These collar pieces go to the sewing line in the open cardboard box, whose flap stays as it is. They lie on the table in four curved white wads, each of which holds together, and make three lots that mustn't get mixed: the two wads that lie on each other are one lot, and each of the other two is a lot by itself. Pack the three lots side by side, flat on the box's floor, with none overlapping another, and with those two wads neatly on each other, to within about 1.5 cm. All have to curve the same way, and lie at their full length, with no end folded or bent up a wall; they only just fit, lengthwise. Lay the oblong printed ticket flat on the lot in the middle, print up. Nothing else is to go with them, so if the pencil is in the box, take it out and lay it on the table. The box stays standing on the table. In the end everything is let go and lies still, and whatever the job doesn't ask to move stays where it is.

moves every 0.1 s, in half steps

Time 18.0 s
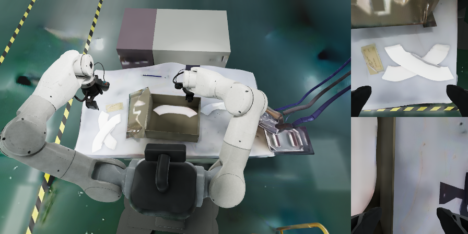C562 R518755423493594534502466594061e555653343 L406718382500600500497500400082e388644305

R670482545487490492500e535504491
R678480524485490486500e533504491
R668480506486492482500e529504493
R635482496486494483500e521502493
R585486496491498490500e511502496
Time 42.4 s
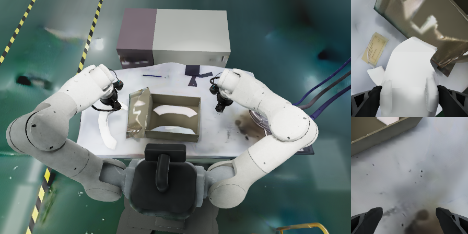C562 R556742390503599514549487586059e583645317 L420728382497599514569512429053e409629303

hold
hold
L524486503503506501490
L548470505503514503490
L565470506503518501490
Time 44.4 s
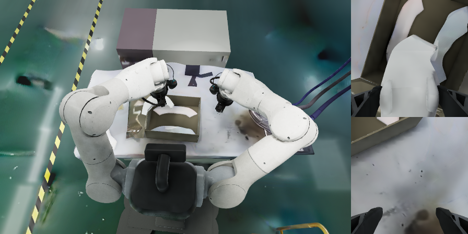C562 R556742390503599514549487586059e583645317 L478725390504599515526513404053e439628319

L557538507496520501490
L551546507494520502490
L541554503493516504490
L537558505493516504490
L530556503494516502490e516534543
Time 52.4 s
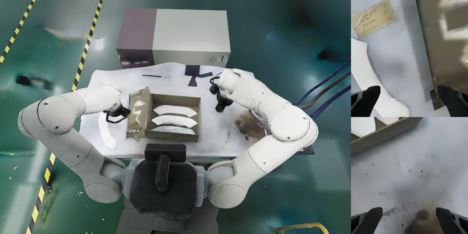C562 R556742390503599514549487586059e583645317 L418753380494599516599508486063e408634316

L432512491503462497500e463512485
L436518491503462495500
L436522491503464495500
L461514496501480497500
L467516496501482497500
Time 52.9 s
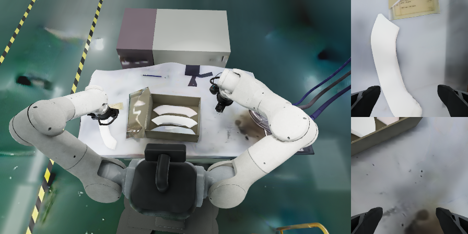C562 R556742390503599514549487586059e583645317 L405757378493598516599505514063e401637314

L463520497501478497500
L460522492499478498500
L478512497500488500500e473518494
L480510498500490500500e470520491
L484508501501490497500
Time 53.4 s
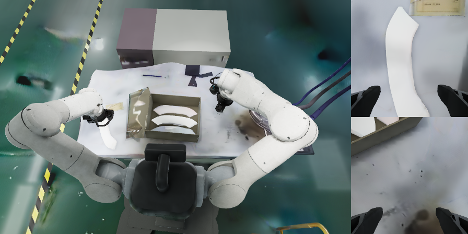C562 R556742390503599514549487586059e583645317 L398761376492599515596503528063e396641313

L482508502501488497500
L483508499502490499500
L485508499502492499500
L487508498500494500500e476516491
L487506500500494500500e474520490
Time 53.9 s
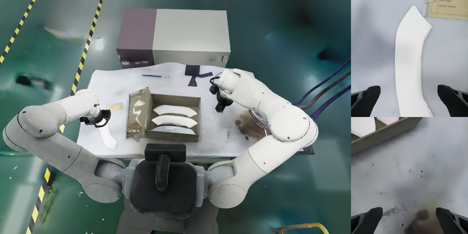C562 R556742390503599514549487586059e583645317 L394763376492599515593503536063e392644312

L490504503501494497500
L492502502
L494502500
hold
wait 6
L502522499492498496505
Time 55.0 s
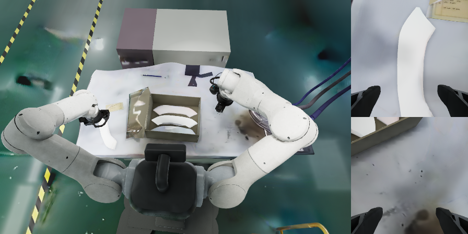C562 R556742390503599514549487586059e583645317 L392764376493599514592501538064e390646313

L502546499485498492505
L502560499482500491500
L501558502482500491500e480556542
L501554502487500494500e478556530
L499548503492500496500
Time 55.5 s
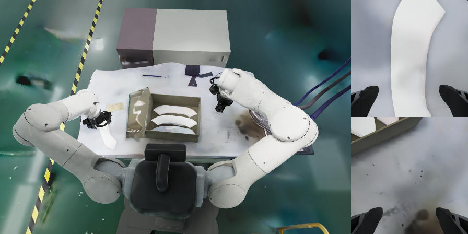C562 R556742390503599514549487586059e583645317 L393778376499600501592500538067e387657322

L502534499
L502528499
L502526499
L500524500e483528499
L500518500e482526495
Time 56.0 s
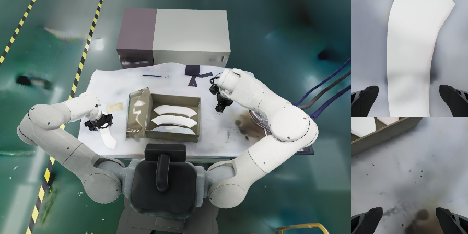C562 R556742390503599514549487586059e583645317 L393785376500600500592500538067e385662324

L502510499
L503510501
L501512502
L502514499e489518497
L502514499e488520495
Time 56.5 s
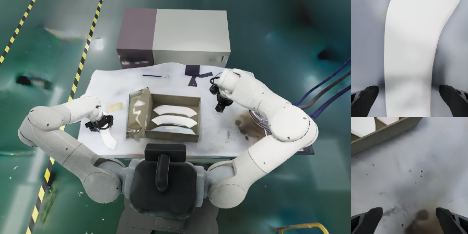C562 R556742390503599514549487586059e583645317 L393788376500600500593500538067e384665324

L502510499
hold
hold
hold
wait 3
L500500500500500500464
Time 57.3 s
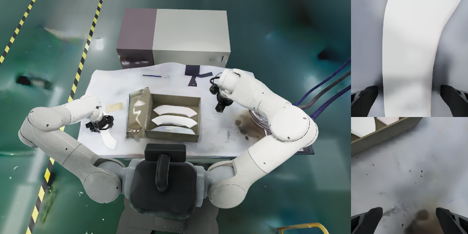C562 R556742390503599514549487586059e583645317 L393788376500600500593500538061e383667324

L500500500500500500464
L500500500500500500477
L500500500500500500484
L500500500500500500484
L500500500500500500484
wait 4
L500452500505500503490
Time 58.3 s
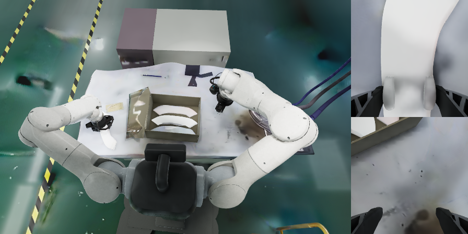C562 R556742390503599514549487586059e583645317 L392787376499600501592500538048e383665323

L500404500510500505490
L512384505515506506490
L517388501516510505490e484464417
L530392503519520506490e487472420
L542398507520528508490
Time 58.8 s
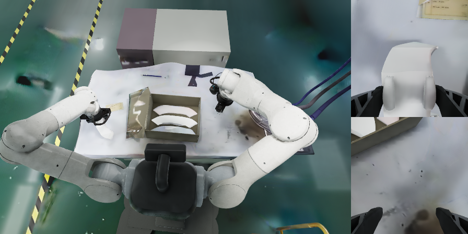C562 R556742390503599514549487586059e583645317 L396759378493599516596502529048e380655305

L548410505518532511490
L548420505518534511490
L550424505516534512490
L551422507517534513490
L551426509518534515490
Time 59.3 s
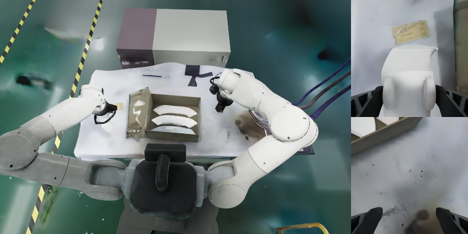C562 R556742390503599514549487586059e583645317 L408738380489593534599511501048e383648294

L553428508517534513490
L555440507513532513490
L555450507511530513490
L532476502504518507490
L510496499
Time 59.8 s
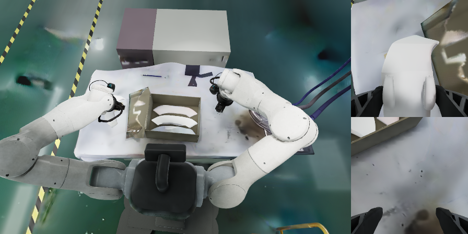C562 R556742390503599514549487586059e583645317 L418726382490589545596521480048e385645291

Le506494498
Le506494498
hold
hold
hold
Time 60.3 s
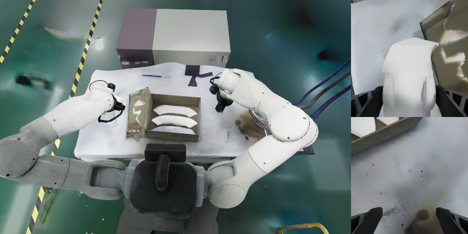C562 R556742390503599514549487586059e583645317 L418726382490589544596521480048e386644292

L527486504503512503490
L552474510505524509490
L568478509503528510490
L570488509501528508490
L570496509500528506490e535472529
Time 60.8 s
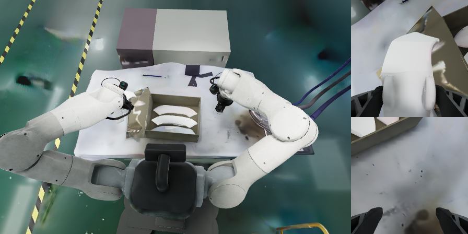C562 R556742390503599514549487586059e583645317 L432721384494587549588527462048e390640296

L571500511499528504490e540472531
L571500513497526505490
L571500513497526503490
L569502513499526504490
L569502513501526504490
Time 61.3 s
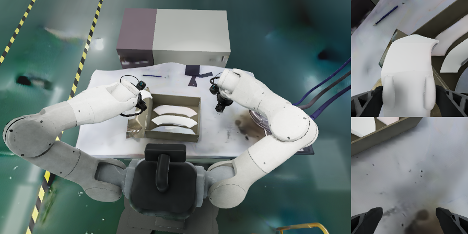C562 R556742390503599514549487586059e583645317 L450721388502587549575530442048e399636305

L573502512501526502490e542482531
L573502512501526502490e547480529
L569504513500526506490
L569508511498528507490
L568518509496528508490
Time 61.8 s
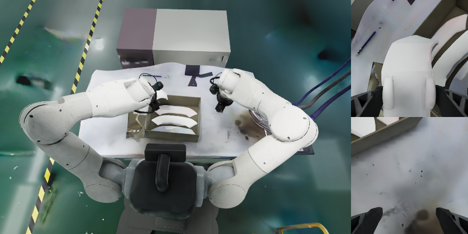C562 R556742390503599514549487586059e583645317 L469722391510588547557533425048e409633314

L568526509494528508490
L561536507489530512490e560500548
L555544507485530513490e568502547
L545552509483528514490
L540560508482528514490
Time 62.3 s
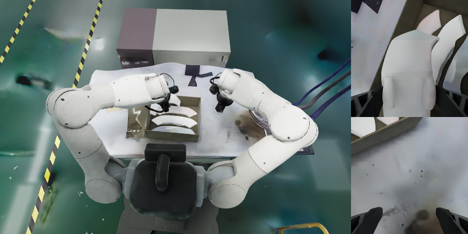C562 R556742390503599514549487586059e583645317 L483733393511594534531529409048e423635327

L535564503478526516490
L530564503478524516490e570526549
L529564505479524513490e571530544
L525566507478524511490
L521568506480522509490
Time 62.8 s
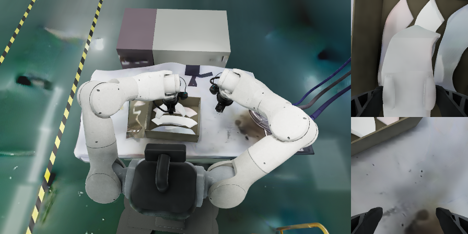C562 R556742390503599514549487586059e583645317 L489748394505599514508514401048e438642339

L520570504482520508490
L517570501485516507490
L513570502487512506490
L508572499490508503490
L506572500494506502490
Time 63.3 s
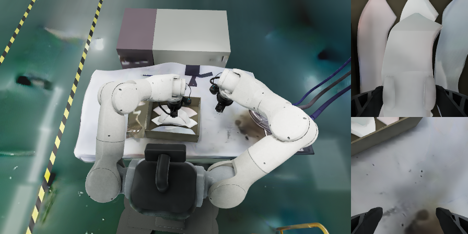C562 R556742390503599514549487586059e583645317 L493768395500600501493501400048e448656348

L503566497
L503556497e499542521
L501546497e495536518
L503526497
L501520497
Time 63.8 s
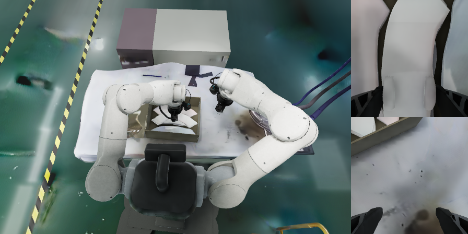C562 R556742390503599514549487586059e583645317 L493778395500600500492500400048e449664352

L501524497
L500526494
L501520496
L501518497
L501516497
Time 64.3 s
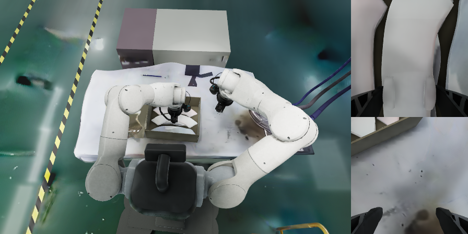C562 R556742390503599514549487586059e583645317 L493783395500600501493501400048e449667353

L501516497
L501516497
L501514496
L501508497
L501504497
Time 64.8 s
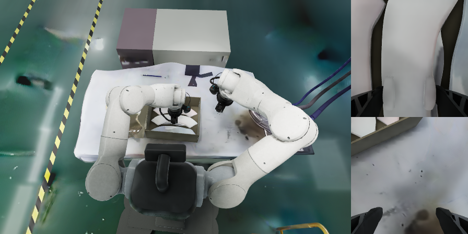C562 R556742390503599514549487586059e583645317 L493786395500600501493501400048e450669354

L501502496
L501502496
L501502496
L501502496
hold
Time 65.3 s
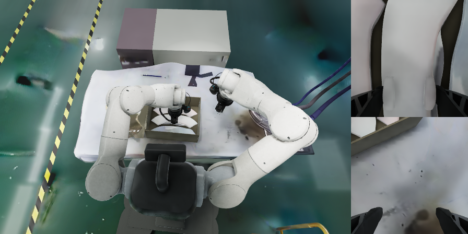C562 R556742390503599514549487586059e583645317 L494786395500600501492501400048e450669354

hold
hold
hold
hold
hold
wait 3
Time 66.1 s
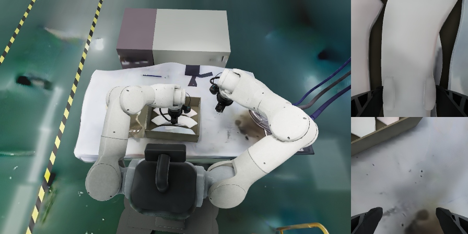C562 R556742390503599514549487586059e583645317 L494786394500600500492500400048e450669354

L500500500500500500514
L500500500500500500510
L500500500500500500507
hold
hold
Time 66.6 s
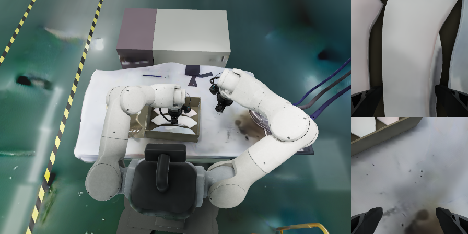C562 R556742390503599514549487586059e583645317 L494786394500600500492500400058e449668353

hold
L500454500502500499500
L500408500503500497500
L494384508507498496500
L487388506508498498500
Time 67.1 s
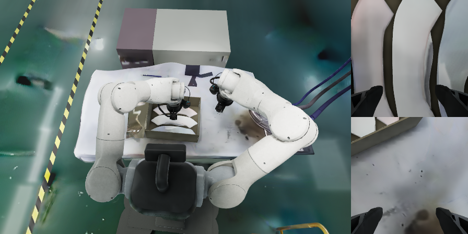C562 R556742390503599514549487586059e583645317 L492769395501600503493503400058e445658349

L469406508508496498500
L454422513510494497500e436454472
L466458507506496498500e456480487
L496486499
L504498499
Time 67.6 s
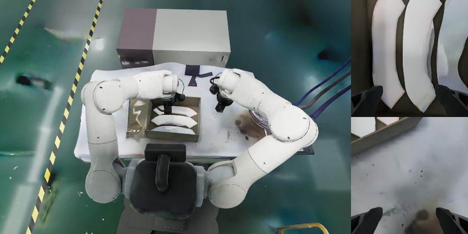C562 R556742390503599514549487586059e583645317 L486756396503600507495508400058e436649344

L503496501
L503496501
L503498501
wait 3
L475484508504498499512
L452472514506496498512
L436472517508494499507
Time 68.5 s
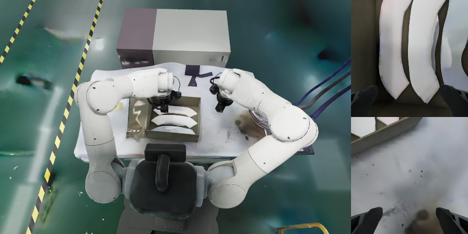C562 R556742390503599514549487586059e583645317 L480752398504599511497511401068e432647342

L437478512506494500500
L434480511506494498500
L433482513506494498500
L433488513504494501500
L433490513503494501500e453502486
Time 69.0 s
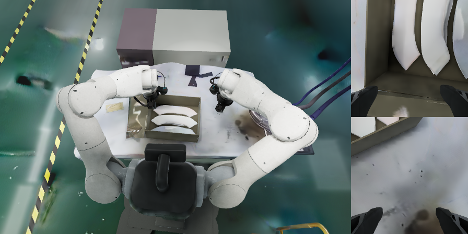C562 R556742390503599514549487586059e583645317 L464747402504599516503516401069e421644337

L432494512503494501500e452506488
L432496512502492499500
L432500512498494501500
L431502514499494503500
L432506516501492502500
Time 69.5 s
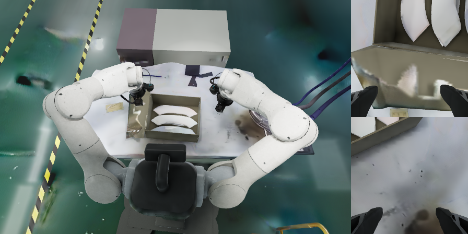C562 R556742390503599514549487586059e583645317 L448747405502599517507517402069e412645334

L432510516498492501500
L432514516496492501500
L433518515496492501500
L433522513494494500500e475526508
L433526513492494501500e477530512
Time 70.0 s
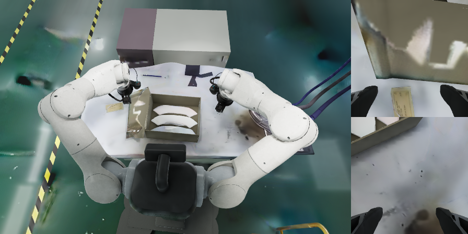C562 R556742390503599514549487586059e583645317 L430751409501599513513513402069e407649334

L435530515492492501500
L437530514492492501500
L433532513492492501500
L433532513492492501500
L439528512492494501500
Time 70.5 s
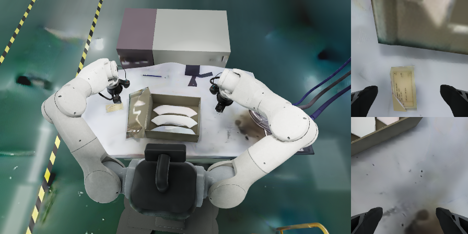C562 R556742390503599514549487586059e583645317 L415758412501600506519506402069e404656339

L449524510494494502500
L456520508496496501500
L474512504
L478510503498496501500
L478512503496496501500
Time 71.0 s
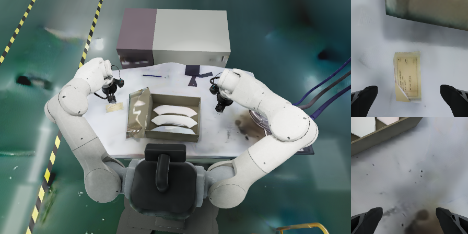C562 R556742390503599514549487586059e583645317 L407761414500600503522503402069e404661341

L477512501
L480510502e493516504
L484508501498498501500
L487508500
L488506502497498499500
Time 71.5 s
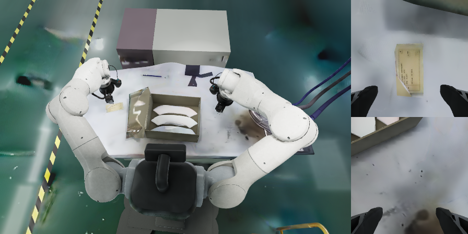C562 R556742390503599514549487586059e583645317 L403763415500600501523501403069e403663342

L486508502
L488506502
L494504500
L497504499
L497504499
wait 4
